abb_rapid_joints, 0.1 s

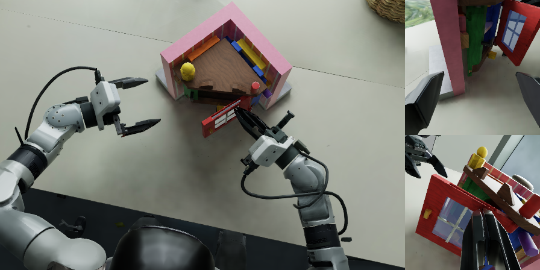R joints -22 -40 19 -1 18 -17 33, 334 -50 160, 55 84 1, 71 -48 51, 0. L joints -45 73 -67 14 -76 -23 -44, 334 128 121, 49 -85 -19, -87 -50 0, 82. Camera 77 -32 936, 25 5 -97, 20 -98 0
T_ROB_R: MoveAbsJ [-21.7,-40.4,19.2,-0.5,18.0,-17.0,32.8], vmax, fine, tool0;
T_ROB_R: g_MoveTo 0.0;
T_ROB_L: MoveAbsJ [-45.2,73.4,-67.0,14.2,-75.6,-23.4,-44.0], vmax, fine, tool0;
T_ROB_L: g_MoveTo 81.7;

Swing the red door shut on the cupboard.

T_ROB_R: MoveAbsJ [-20.0,-38.9,20.5,-7.5,13.7,-9.3,24.2], vmax, fine, tool0;
T_ROB_L: g_MoveTo 83.0;
